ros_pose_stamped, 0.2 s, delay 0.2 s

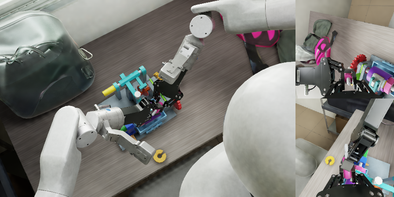R 309 3 208, -36 73 -59, 88 47 5, 15. L 300 21 223, -9 -82 -57, -27 57 -78, 15. Camera 52 198 1220, 27 -16 -95, -51 -86 0
right_pose: {position: {x: 0.3091, y: 0.0028, z: 0.2083}, orientation: {x: -0.448, y: -0.769, z: -0.251, w: 0.380}}
right_gripper: {position: 0.0152}
left_pose: {position: {x: 0.3004, y: 0.0205, z: 0.2226}, orientation: {x: 0.103, y: -0.880, z: 0.453, w: 0.103}}
left_gripper: {position: 0.0154}

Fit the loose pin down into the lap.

right_pose: {position: {x: 0.3091, y: 0.0028, z: 0.2083}, orientation: {x: -0.448, y: -0.769, z: -0.251, w: 0.379}}
right_gripper: {position: 0.0000}
left_pose: {position: {x: 0.3001, y: 0.0206, z: 0.2223}, orientation: {x: 0.103, y: -0.879, z: 0.453, w: 0.103}}
left_gripper: {position: 0.0304}
